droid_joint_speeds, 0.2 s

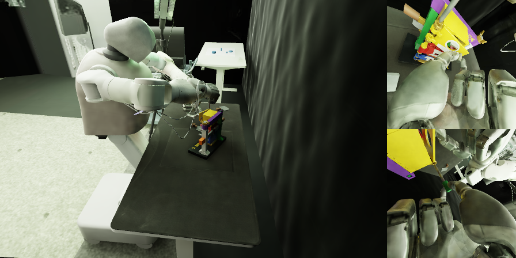R joints 110 -28 -24 99 -60 -14 -25, 474 96 277, 1 62 -79, -99 -8 -7, 12, tips -47 -85 191, -45 -103 191, -28 -79 96, -7 -84 89, 10 -90 78. L joints 59 -54 14 96 107 -49 -33, 415 54 183, 65 -74 -15, -75 -66 2, 10, tips -39 85 190, -39 102 190, -25 77 97, -6 79 93, 13 85 83. Camera 473 -1095 816, -6 84 -53, 100 7 0

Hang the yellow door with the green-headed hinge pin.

[0.14, 0.08, -0.17, -0.07, 0.13, 0.05, 0.12, 1.00, 0.000, 0.000, 0.000, 0.000, 0.000, 0.000, 0.000, 0.000, 0.000, 0.000, 0.000, 0.000, 0.000, 0.000, 0.000, 0.00, 0.00, 0.00, 0.00, 0.00, 0.00, 0.00, 1.00, 0.000, 0.000, 0.000, 0.000, 0.000, 0.000, 0.000, 0.000, 0.000, 0.000, 0.000, 0.000, 0.000, 0.000, 0.000]
